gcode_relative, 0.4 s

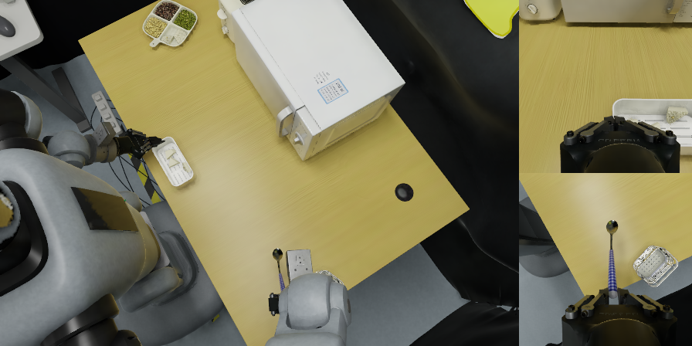R 270 -286 275, -8 -2 -100, 90 -44 -6, 14. L 184 289 46, 68 2 -73, 4 -100 1, 2. Camera 257 -193 1120, 12 22 -97, 87 -50 0

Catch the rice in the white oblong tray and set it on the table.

T1 G91 G1 X35.0 Y-80.3 Z6.8 A-9.8 B-2.4 C-5.2 S0.0
T2 G91 G1 X0.5 Y-0.4 Z0.2 A0.0 B0.0 C0.0 S0.0
